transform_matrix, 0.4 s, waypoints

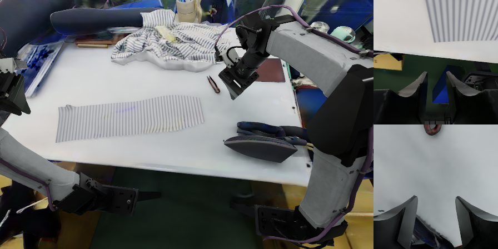R 424 -130 69, 14 21 -97, 77 -64 -3, 56. L 233 588 154, 0 -1 -100, 21 -98 1, 27. Camera 52 -1 548, 41 10 -91, 12 -99 -5
right matrix: 0.623 0.770 0.139 0.424 0.741 -0.638 0.211 -0.130 0.251 -0.028 -0.968 0.069; gripper: 0.056
left matrix: 0.977 0.212 -0.005 0.233 0.212 -0.977 -0.011 0.588 -0.007 0.010 -1.000 0.154; gripper: 0.027

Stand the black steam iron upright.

right matrix: 0.339 0.933 -0.121 0.358 0.937 -0.324 0.131 -0.191 0.083 -0.158 -0.984 0.085
left matrix: 0.977 0.212 -0.004 0.232 0.212 -0.977 -0.010 0.588 -0.007 0.009 -1.000 0.154; gripper: 0.028
